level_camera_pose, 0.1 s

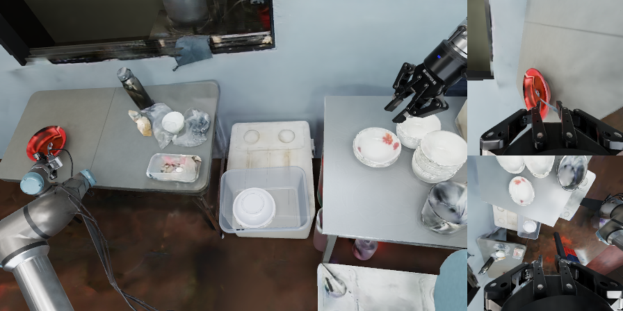R 273 602 475, -52 85 -12, 22 0 -98, 32. L -1038 1110 789, -40 56 72, 27 83 -49, 40. Camera 1072, -13 83 55, 99 16 0
R568651369448585488522500402032 L240777447460556572527583451040

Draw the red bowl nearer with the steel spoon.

R568651369448585489522500402032 L241784446460556572527583451040
